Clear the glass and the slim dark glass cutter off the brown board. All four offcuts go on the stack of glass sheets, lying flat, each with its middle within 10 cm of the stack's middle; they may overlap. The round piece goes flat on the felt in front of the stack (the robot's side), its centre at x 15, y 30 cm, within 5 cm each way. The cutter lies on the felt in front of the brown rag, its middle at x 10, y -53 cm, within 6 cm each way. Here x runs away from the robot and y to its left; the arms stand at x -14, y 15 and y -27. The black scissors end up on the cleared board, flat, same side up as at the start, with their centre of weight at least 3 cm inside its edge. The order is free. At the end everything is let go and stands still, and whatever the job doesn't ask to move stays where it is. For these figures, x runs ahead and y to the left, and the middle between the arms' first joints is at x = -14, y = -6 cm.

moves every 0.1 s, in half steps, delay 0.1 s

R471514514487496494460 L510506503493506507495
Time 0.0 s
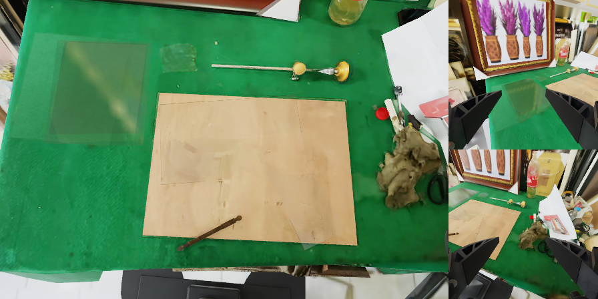C572 R599637257479559578596496529089e583605137 L392636296543528586590501456090e410657191

R443526525474492489460 L519512508488514516495
R402538541462482483463 L532518512479524527500e415452481
R385546551453480478482 L538524515472528532500e391432484
R370548555451476476493e623394674 L544530515467532539500
R370548555451474476500e597326724 L546530514467534541500
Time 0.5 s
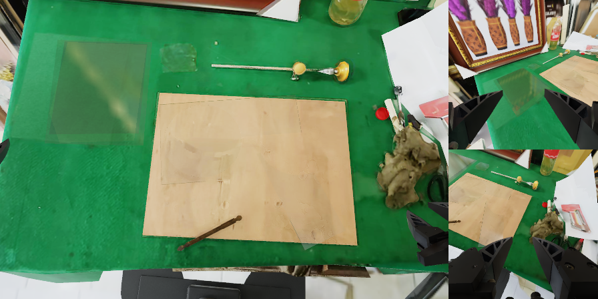C572 R581646265483583554593494538038e598598153 L399640298549550572580508440086e395648190

R353562547442472475500e554318785 L546528516469534540500
R380552537454480484500e526356737 L526514511481520525500e430414521
R334570545439476483500e474328820 L524512511481520525500e431396529
R288584543429466481500e403306877 L534530510470528534500
R243598543417456478500e324310926 L542528515467534541500
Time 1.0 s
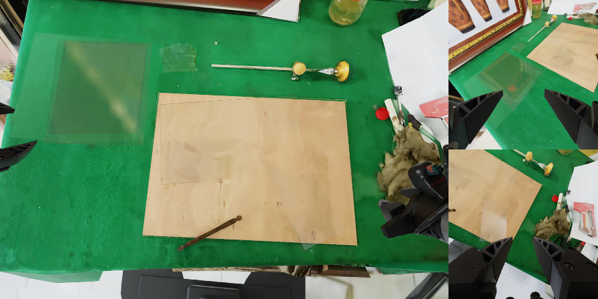C572 R576648269496594534589488544038e605570179 L409646302546577545560511420086e375626199

R188612536427414479500e308358924 L537522522469534542500e474368616
R134630526437372482500e299420915 L529516523469534544500e515444637
R106640494446342489500e294476875 L540514529466538549500e534428657
R120634460457330493500e295516806 L553510538463544555500e553382681
R178608426469338498500e309532714 L554510542458552566500e582338701
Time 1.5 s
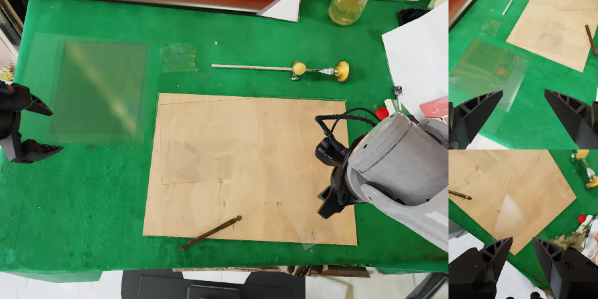C572 R544658275503599510557490582038e581543220 L420654303534593515538501407086e371607221

R275566414484370502500e343522611 L546508545454558578500e622292718
R365534437496400499500 L528502547455558586500e652276715
R393526451500412498500 L501494552458558594500e685266702
R429534467500448500500 L465480557467548593500e684276666
R468544484500482500500 L437464562481536587500e677298627
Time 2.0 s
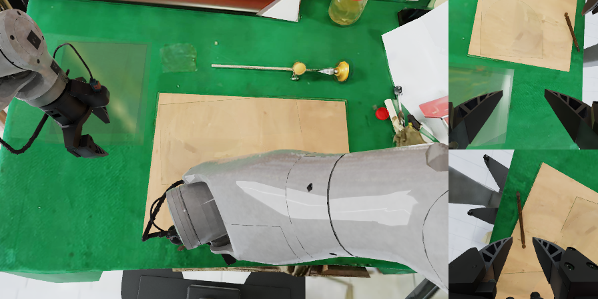C572 R497672260500600501460499592038e547547248 L440664303521596483508481402086e384595247

R491530495 L421450564495520571500e635342576
R498510498 L432446555504508548500e585396536
L474464532506500517500
L496494502
hold
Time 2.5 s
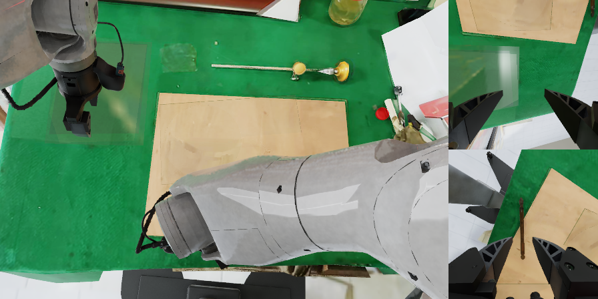C572 R494676258500600501455500589038e542551251 L432659311484596477504478403086e404573261

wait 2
R491528491498498500500
R482554484498496500500
R490554485
R499542494
R502522500
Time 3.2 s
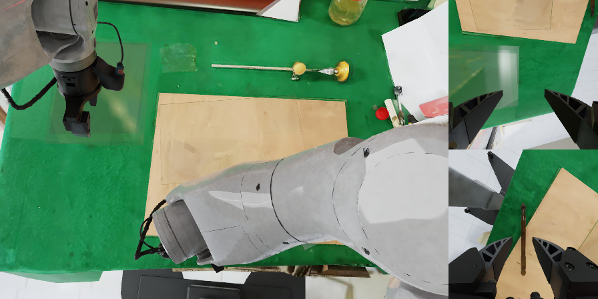C572 R492685256499600500454500589038e538556255 L432659311484596477504477403086e404573261

R502506498
hold
hold
R500500500500500500462
R500500500500500500462
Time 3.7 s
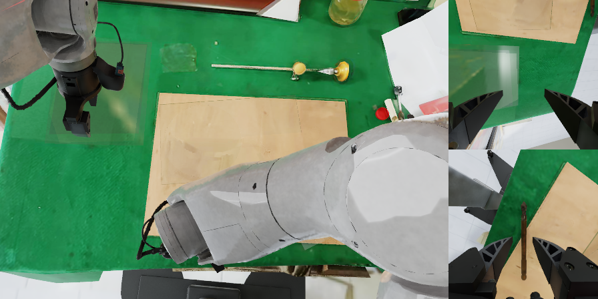C572 R492687256500600500454500589030e537558256 L432659311484596477504477403086e404573261

R500500500500500500477
R500500500500500500491
R500500500500500500491
R500500500500500500491
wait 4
R504470499 L533506492502506498500
R508438501 L564510484503512496500
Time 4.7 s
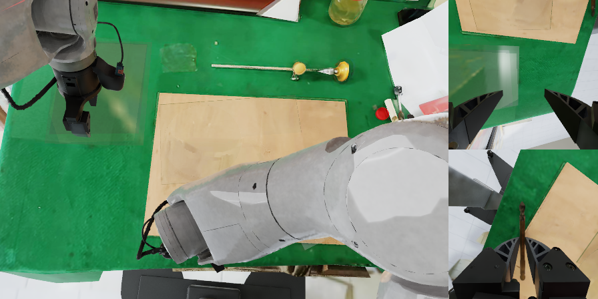C572 R492686256500600499454501589010e539557255 L432659311484596477504478403086e405573261

R548444500502506500491 L605514473505520495500
R590468497502512500491 L625518466507524495500e542490517
R624488492500518500491 L636520461507526493500e553490521
R634496493500520500491 L632518463507524493500
R640500488498520498491e576468448 L635520465507526493500
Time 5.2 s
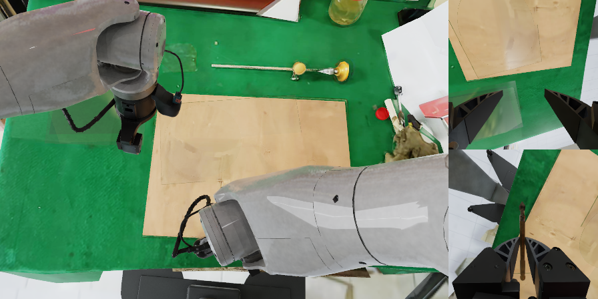C572 R512677256500600500461500592010e554547246 L460663304486598486486484402086e414572265

R638500489498520500491e565470441 L636522461505526493500
R640500492500520500491 L636522459505526491500
R640502490500520498491 L636522461505524491500
R640502488500522498491 L636522461505524491500
R638500489500522500491 L638520460505524491500
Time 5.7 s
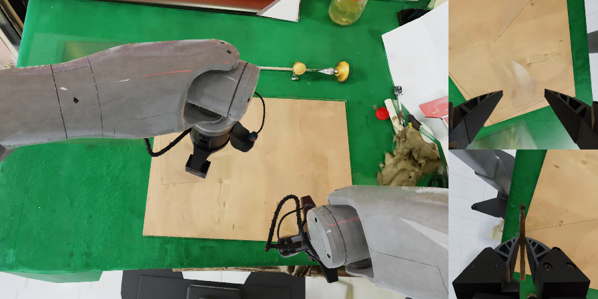C572 R547678254500600500476500597010e571541232 L494668295491599495464492407086e432576270

R640500490500522500491 L636520461503524492500
R640502492500522498491 L636520461503524490500
R642502492500520498491 L630522463505524489500
R640500492500520500491 L624524464503522492500
R638502493502522498491 L581534474501514496500
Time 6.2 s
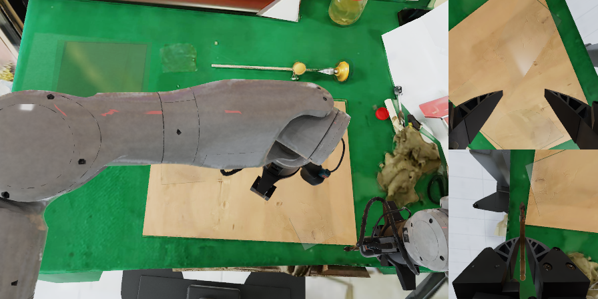C572 R582678251499600499492501600010e581541221 L528673287498600500445499416086e454583270

R634506495502520498491 L538544485500506498500
R590530495500512500491e547538490 L510530497
R552552495500506498491e549550502 L502510498
R514548496
R502534502
